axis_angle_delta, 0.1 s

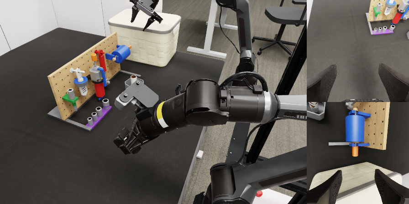R 489 -294 256, 46 12 -88, 89 -4 46, 59. L 237 299 247, 70 -12 -70, -16 -99 0, 76. Camera 50 620 639, 29 -71 -64, -93 -38 1

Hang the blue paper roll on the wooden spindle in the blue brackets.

done
